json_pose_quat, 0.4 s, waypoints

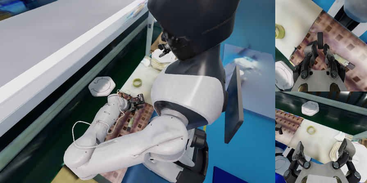R 258 -440 281, 77 33 -54, 39 -92 -1, 120. L 234 10 80, -33 -51 -79, -64 74 -21, 18. Camera 48 363 845, 26 -52 -81, -89 -45 0
{"right": {"position": [0.258, -0.440, 0.281], "rotation": [0.099, -0.861, -0.175, -0.468], "gripper": 0.120}, "left": {"position": [0.234, 0.010, 0.080], "rotation": [0.253, 0.301, -0.897, 0.201], "gripper": 0.018}}

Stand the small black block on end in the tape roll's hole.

{"left": {"position": [0.266, -0.047, 0.094], "rotation": [0.128, 0.126, -0.958, 0.223], "gripper": 0.000}}
